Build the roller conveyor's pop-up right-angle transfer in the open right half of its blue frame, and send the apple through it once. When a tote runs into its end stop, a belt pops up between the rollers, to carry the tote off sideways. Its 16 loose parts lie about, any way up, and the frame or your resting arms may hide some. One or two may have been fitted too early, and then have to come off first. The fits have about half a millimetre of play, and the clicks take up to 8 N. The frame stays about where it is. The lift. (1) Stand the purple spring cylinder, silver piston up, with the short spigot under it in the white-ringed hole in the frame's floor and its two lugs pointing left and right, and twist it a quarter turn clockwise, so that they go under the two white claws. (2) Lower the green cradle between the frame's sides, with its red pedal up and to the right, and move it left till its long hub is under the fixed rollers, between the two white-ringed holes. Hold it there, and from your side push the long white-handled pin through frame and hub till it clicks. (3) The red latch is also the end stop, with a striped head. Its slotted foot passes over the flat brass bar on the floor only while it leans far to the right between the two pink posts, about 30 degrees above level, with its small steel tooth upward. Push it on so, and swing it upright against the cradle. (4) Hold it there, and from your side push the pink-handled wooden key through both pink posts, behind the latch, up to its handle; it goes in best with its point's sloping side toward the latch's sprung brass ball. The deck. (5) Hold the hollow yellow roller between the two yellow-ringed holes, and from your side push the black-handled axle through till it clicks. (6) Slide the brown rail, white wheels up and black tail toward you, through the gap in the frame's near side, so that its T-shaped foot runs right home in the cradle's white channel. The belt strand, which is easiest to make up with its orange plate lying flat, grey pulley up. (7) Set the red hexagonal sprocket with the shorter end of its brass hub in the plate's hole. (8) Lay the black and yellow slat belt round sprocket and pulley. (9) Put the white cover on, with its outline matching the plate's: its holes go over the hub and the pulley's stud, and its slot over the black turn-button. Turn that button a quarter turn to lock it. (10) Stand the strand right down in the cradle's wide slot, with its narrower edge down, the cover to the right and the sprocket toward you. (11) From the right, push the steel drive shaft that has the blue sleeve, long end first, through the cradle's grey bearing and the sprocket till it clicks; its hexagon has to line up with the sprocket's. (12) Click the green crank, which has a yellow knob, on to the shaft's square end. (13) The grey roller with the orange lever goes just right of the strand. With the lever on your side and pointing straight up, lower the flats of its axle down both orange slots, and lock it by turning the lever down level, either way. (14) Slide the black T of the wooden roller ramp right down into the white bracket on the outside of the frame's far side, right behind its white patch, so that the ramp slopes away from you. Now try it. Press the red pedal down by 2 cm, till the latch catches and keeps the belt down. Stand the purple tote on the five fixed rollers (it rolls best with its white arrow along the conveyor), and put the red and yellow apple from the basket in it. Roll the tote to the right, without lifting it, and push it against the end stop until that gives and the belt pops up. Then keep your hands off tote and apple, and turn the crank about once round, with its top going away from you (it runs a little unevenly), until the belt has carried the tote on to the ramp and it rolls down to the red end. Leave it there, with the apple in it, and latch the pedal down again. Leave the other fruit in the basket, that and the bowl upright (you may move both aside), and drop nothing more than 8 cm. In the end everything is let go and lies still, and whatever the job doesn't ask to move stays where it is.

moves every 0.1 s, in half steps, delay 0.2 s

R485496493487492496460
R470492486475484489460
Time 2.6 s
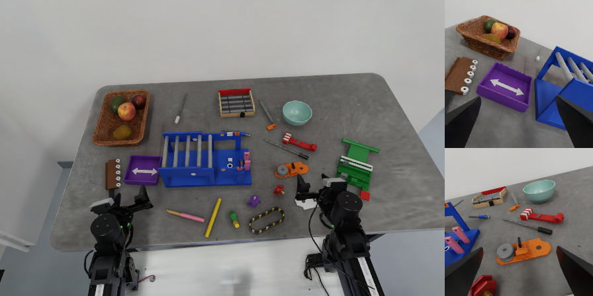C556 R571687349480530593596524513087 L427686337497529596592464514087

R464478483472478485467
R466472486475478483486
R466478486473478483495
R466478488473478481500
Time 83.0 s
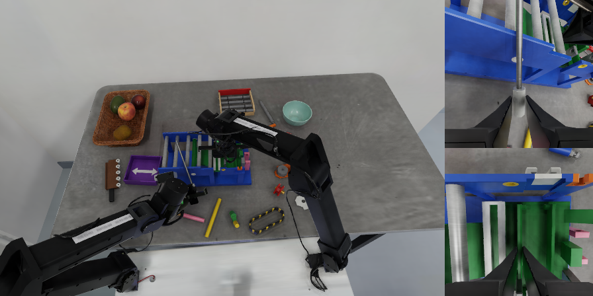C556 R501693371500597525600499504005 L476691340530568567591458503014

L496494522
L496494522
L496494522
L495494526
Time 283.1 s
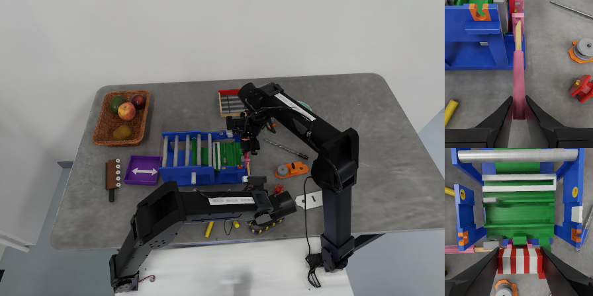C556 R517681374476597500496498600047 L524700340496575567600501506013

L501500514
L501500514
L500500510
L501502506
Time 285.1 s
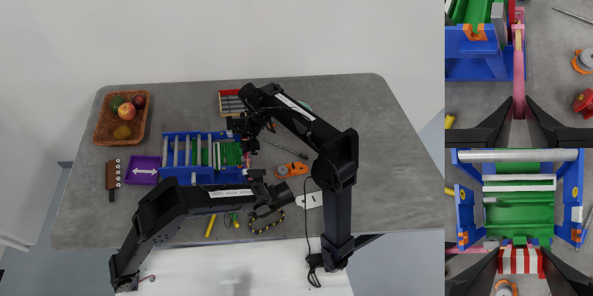C556 R517681374476597500496498600047 L524700346495575566600501506013

L501498508
L500496510
L502496511
L503496509
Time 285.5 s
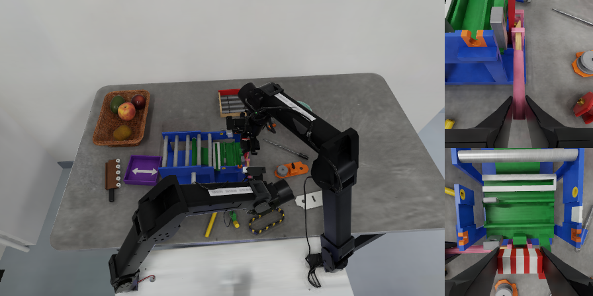C556 R517681374476597500496498600047 L523700347495575566600502506013

L503498507
L503498507
L503498507
L503498507
L503498507
L503498505
L502498502
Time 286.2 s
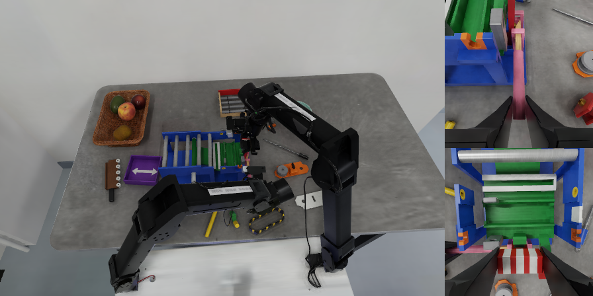C556 R517681374476597500496498600047 L523700347495575566600502505013

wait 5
L501498506
L500496510
L499496514
L499496514
L499496514
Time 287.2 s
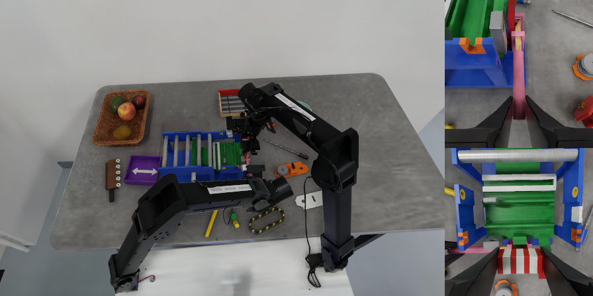C556 R517681374476597500496498600047 L523700349495575566600501506012

L500496512
L501498508
L501498504
hold
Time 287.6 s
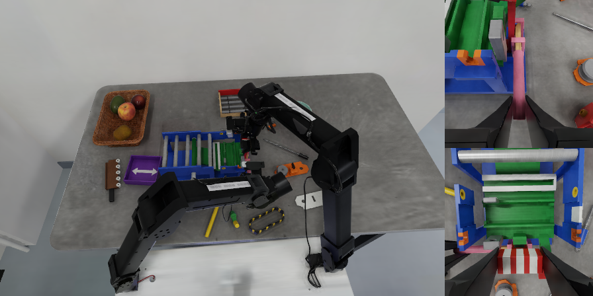C556 R517681374476597500496498600047 L523700351496575566600501506012

hold
hold
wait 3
L499496504
L500498510
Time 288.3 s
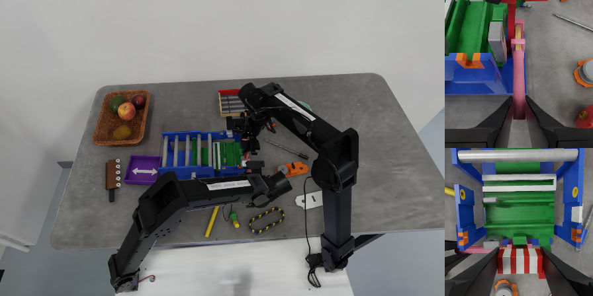C556 R517681374476597500496498600047 L523700352495575566600501506012

L500498512
L499498514
L500496512
L499496514
L500496510
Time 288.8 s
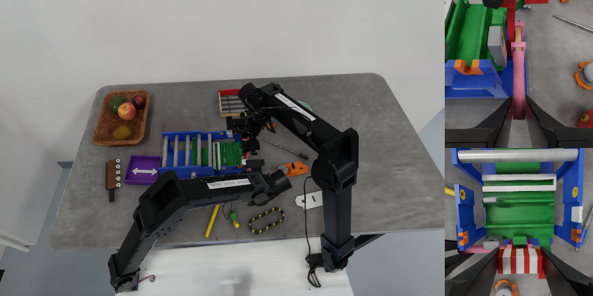C556 R517681374476597500496498600047 L523700353495575566600502505012

L501496506
L501496506
L499496506
L501496506
L501496506
L501496506
L501496506
R500500500500500500516 L499496504500498500516
R500498500500500500516 L499496504500498500516
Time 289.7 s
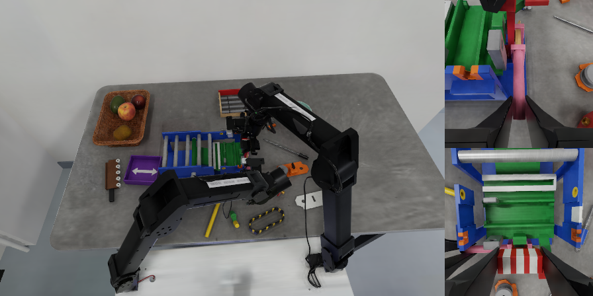C556 R517681374476597500496498600047 L523700354495575566600502505012

R500498500500500500514 L499498504500498500513
R499498508 L491510492
R499498508 L489510492
R501498506 L491508492
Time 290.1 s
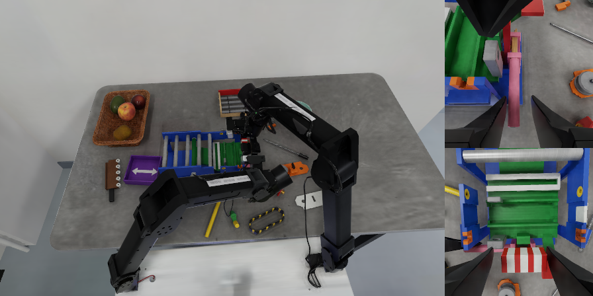C556 R518681373476597499495500600062 L524698356496574567600499506027

R501500506 L495506495
R501500506 L497506495
L498504498
L501486484
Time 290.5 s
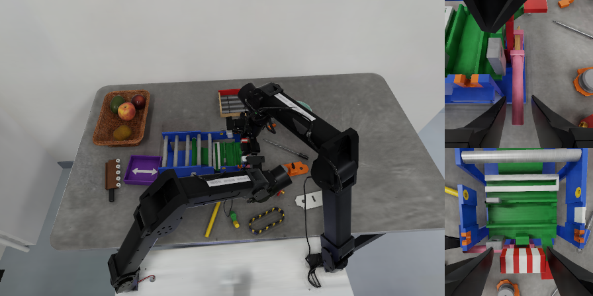C556 R517681373476597499495500600062 L523699355495575566600502506027

L502470468
L504458458
L503450460503498496500
L476458463494504501500
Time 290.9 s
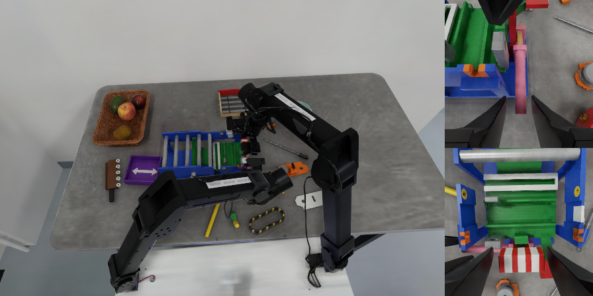C556 R518681373476597500496499600062 L523697351494576565600503505027

L452464463483510505500
L437478456472516507500
L436490452468520506500
L456496464477516504500
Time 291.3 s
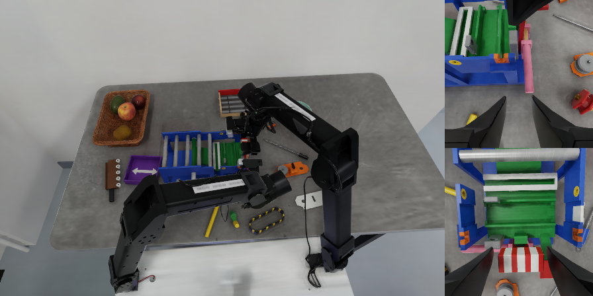C556 R518681374476597500496499600062 L518689344496579561600504502027

R502488498 L460504464479516502500
R506476499 L453512457477518502500
R507476497 L458510462480516500500
R509476496 L462516461480516498500
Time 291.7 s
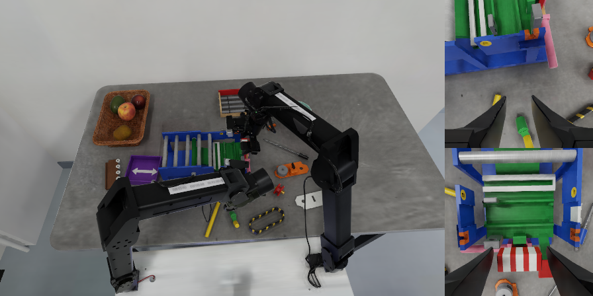C556 R518680374476597501496498600062 L507690336498588548599507492027

R509476496 L461526456480518498500
R509478496 L463526457480516498500
R505488495 L482514474488512498500
R505490495 L487512479491510496500
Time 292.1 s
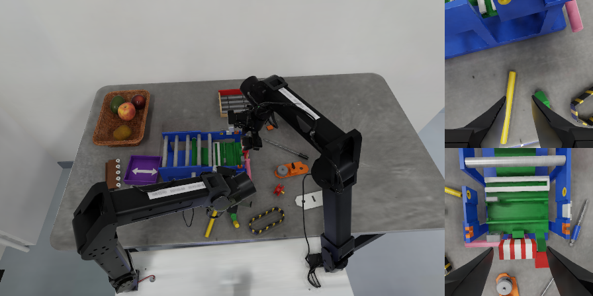C556 R519675374476597501496498600062 L498694328501593536598506482027

R505490497 L487512479491508494500
R505490497 L485512479491508494500
R503492494 L491510482493508495500
R503494494 L492508486494506497500
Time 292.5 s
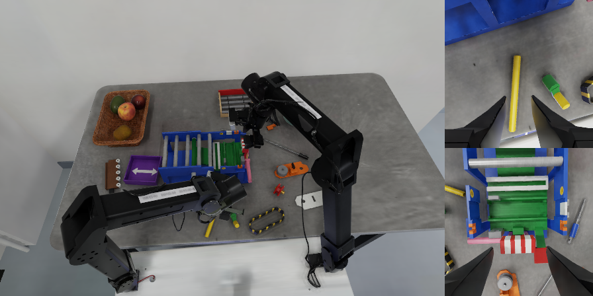C556 R519672374476597501496498600062 L494697324503596529597504476027

R503494496 L496504489494504497500
R503494496 L496504489495504495500
R503494496 L496504489495504495500
R503496496 L496504489496506497500
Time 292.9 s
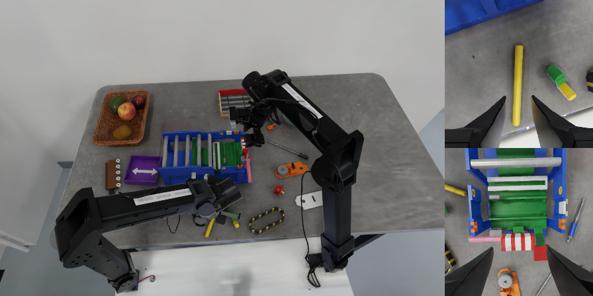C556 R520671374476597501496498600062 L492699321504597526596503473027

R503496496 L497502491496504497500
R501498496 L501500496
L502498498
L504498499
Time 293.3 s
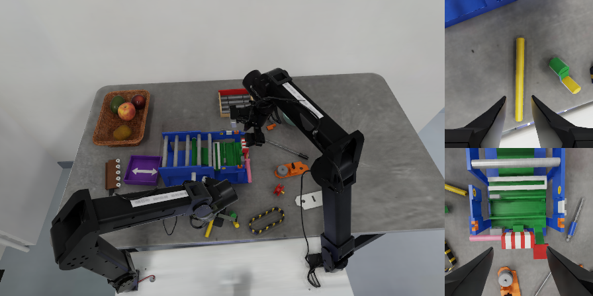C556 R520670374476597501496498600062 L490700319505597523596502472027

L504496499
L504496499
L504496499
L504498501
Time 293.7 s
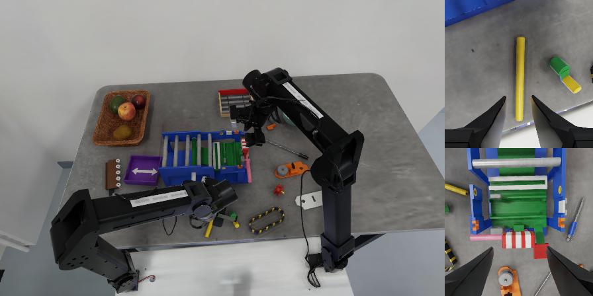C556 R520670374476597500496499600062 L490700319505597523596502472027

hold
hold
hold
L501516504500502500510
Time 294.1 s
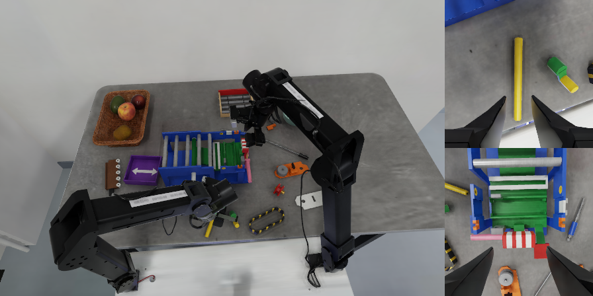C556 R520670374476597500496499600062 L491700319506597523596500471027

L504532509500502498510
L506542513500502498506
L510538514
L508524510
L507518507
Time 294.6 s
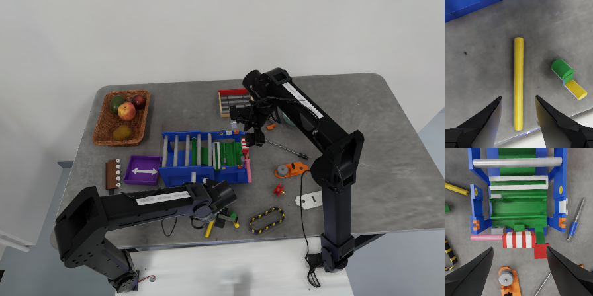C556 R520670374476597500496499600062 L491706321507597523595500470037

L503520507
L501522506
L501518504
L503514505
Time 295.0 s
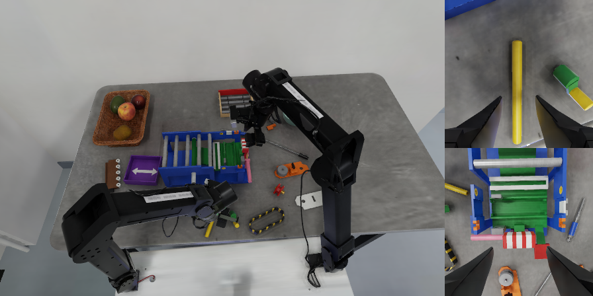C556 R520670374476597500496499600062 L492709322508597523595500470037

L503516505
L501516504
L501516504
L502510502
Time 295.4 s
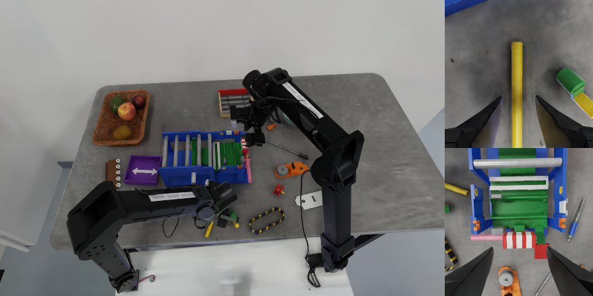C556 R520670374476597500496499600062 L492712323508597523595500470037

L502506500
hold
hold
hold
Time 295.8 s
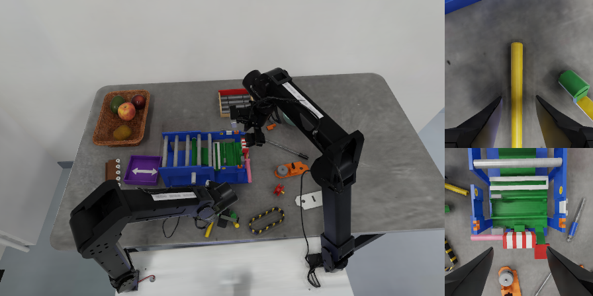C556 R520670374476597500496499600062 L493714323508597523595499470037

L498502500500502502463
L498502500500502502463
L500500500500500500478
L500500500500500500489
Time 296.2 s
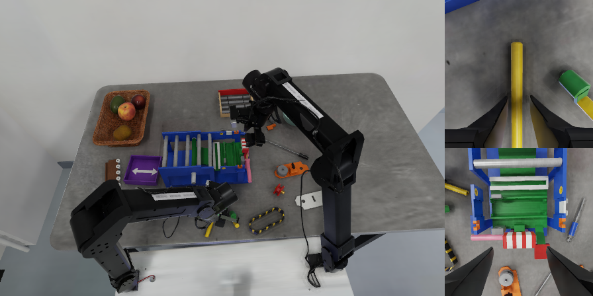C556 R520670374476597500496499600062 L493714323508597523595500470018

L500500500500500500489
L500500500500500500489
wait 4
R511508508500504502478 L500476500
R521514516499506504478 L500452500
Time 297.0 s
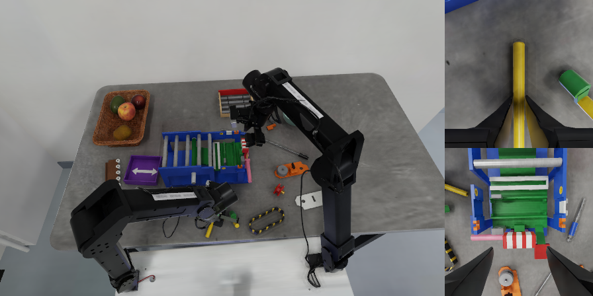C556 R520670374476597500496499600062 L492714323508597523595500469013

R529516519499506506487 L508430503
R527510519501506506500 L515424507
R520506514501504506500 L513434506
R520508512501504506500 L509434504
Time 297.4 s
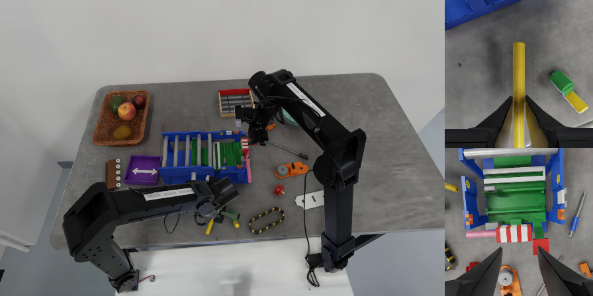C556 R524673376475597499499501600041 L493705324508597523595500469013

R524510512499506506500 L508428501
R526510515499506506500 L508422503
R516506511501504504500 L504450501
R530512514501506508500 L498450500
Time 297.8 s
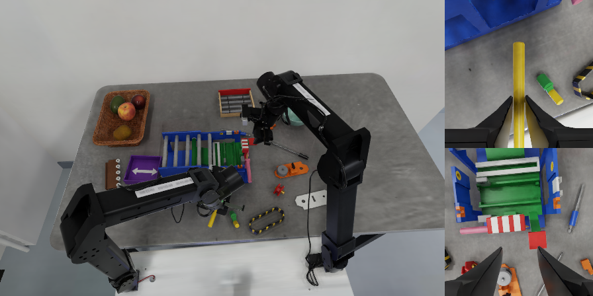C556 R528675378471596499503502600041 L496692326508597523595500469013

R545520518500510510500 L498436500
R562526527500514512500 L502420502
R537514519501508508500 L498448500
R536514515502508511500 L493452505498494502490
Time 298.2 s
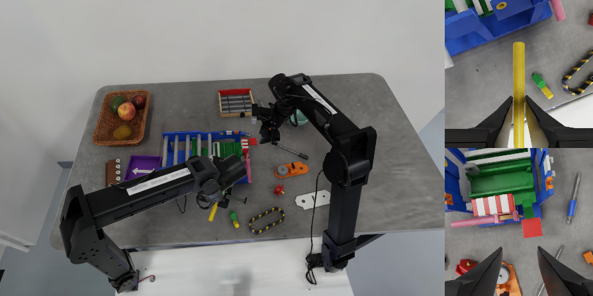C556 R533678380467595499507504600041 L497683326508597523595500469013

R548522513502510513500 L491442515498492502490
R570530519501516514500 L492426523500490500490
R544516514504510509500 L492454511
R539512509504508511500 L493476529500490502490
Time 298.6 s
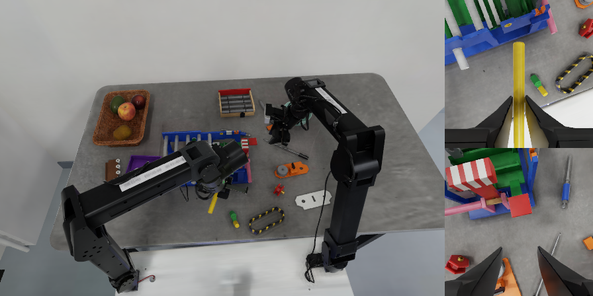C556 R544684384461592501516506599041 L497670329508597523596499472013

R550516507506510513500 L494482554500486502490
R572526507505516515500 L497478573500482500490
R546516506504510509500 L496484544500488500490
R540512503506508509500 L496496534500492500490
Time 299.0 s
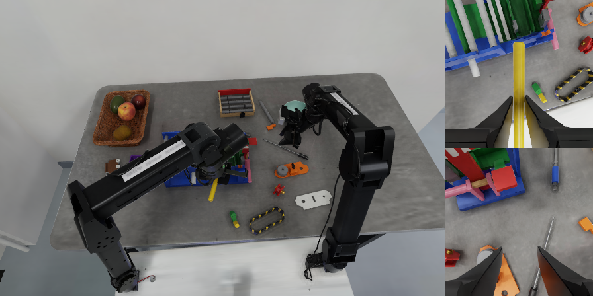C556 R554689385454589505523506597041 L496664337505597524598500479013

R549518497508512514500 L497504538500492500490
R572526495508518514500 L496508554500488500490
R545514498506510509500 L500504535500492500490
R540510495508508510500 L499504530500494500490
